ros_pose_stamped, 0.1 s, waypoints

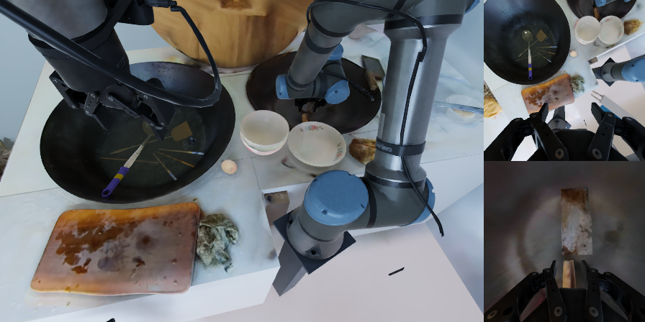R 442 -663 -58, 18 -9 -98, -52 -85 -1, 55. L 198 -3 413, 4 -8 -100, -72 -69 2, 88. Camera -122 -1 716, 50 -30 -81, -52 -86 0
right_pose: {position: {x: 0.4423, y: -0.6629, z: -0.0584}, orientation: {x: 0.957, y: -0.271, z: 0.100, w: 0.020}}
right_gripper: {position: 0.0554}
left_pose: {position: {x: 0.1977, y: -0.0026, z: 0.4132}, orientation: {x: 0.919, y: -0.392, z: 0.036, w: 0.026}}
left_gripper: {position: 0.0876}

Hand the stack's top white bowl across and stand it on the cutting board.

right_pose: {position: {x: 0.4379, y: -0.6549, z: 0.0125}, orientation: {x: 0.957, y: -0.272, z: 0.100, w: 0.020}}
right_gripper: {position: 0.0564}
left_pose: {position: {x: 0.2137, y: 0.0003, z: 0.3889}, orientation: {x: 0.932, y: -0.360, z: 0.028, w: 0.043}}
